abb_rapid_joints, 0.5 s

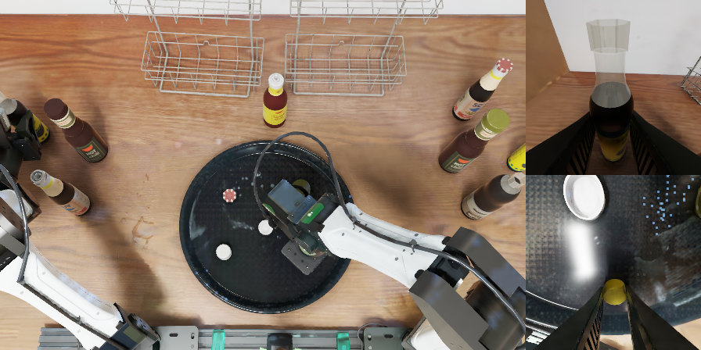R joints 47 98 49 -40 -1 -1, 180 -55 23, 0 1 -100, 74 -68 -1, 29. L joints 44 129 57 59 41 9, 439 535 93, 98 5 -18, 5 -100 0, 41. Camera 28 30 896, 34 1 -94, 0 -100 0
T_ROB_R: MoveAbsJ [47.3,97.7,48.7,-40.0,-0.6,-0.7], vmax, fine, tool0;
T_ROB_R: g_MoveTo 29.1;
T_ROB_L: MoveAbsJ [44.1,129.3,56.7,59.0,41.4,8.7], vmax, fine, tool0;
T_ROB_L: g_MoveTo 40.7;

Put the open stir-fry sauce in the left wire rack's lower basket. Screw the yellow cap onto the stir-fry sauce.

T_ROB_R: MoveAbsJ [45.3,91.3,55.3,-53.0,-0.6,-6.2], vmax, fine, tool0;
T_ROB_R: g_MoveTo 25.6;
T_ROB_L: MoveAbsJ [44.1,116.9,57.4,45.0,41.4,9.0], vmax, fine, tool0;
T_ROB_L: g_MoveTo 0.0;
